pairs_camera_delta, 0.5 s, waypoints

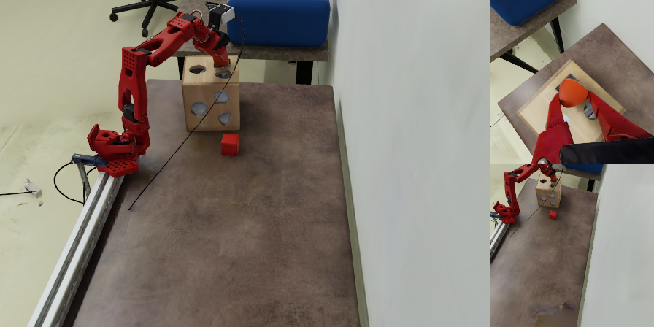R -62 -261 1131, 39 29 87, 77 41 -49, 35. Camera 728, -1 -74 -67

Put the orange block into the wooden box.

position x=+3 y=+2 z=+8 rotation rx=-3.4 ry=-1.8 rz=+2.2 grip=-12
